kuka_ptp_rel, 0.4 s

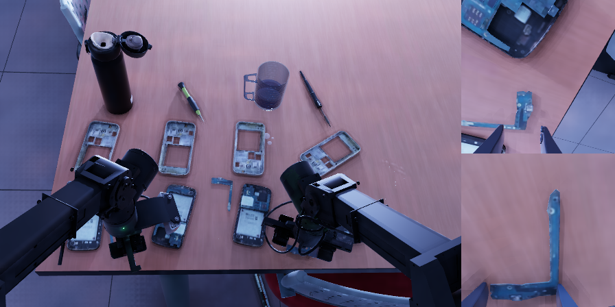R joints 18 99 58 -48 1 42, 276 -216 12, 0 0 -100, -41 -91 0, 46. L joints -32 110 84 -63 -2 45, 304 120 49, -2 1 -100, -97 -24 1, 27. Camera 1 4 868, 51 -10 -86, -10 -99 6

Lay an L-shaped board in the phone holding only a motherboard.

R: PTP_REL {A1 -0.07, A2 -2.46, A3 3.46, A4 -5.94, A5 -0.05, A6 -0.07}
R: GRIP(0.0)
L: GRIP(27.5)
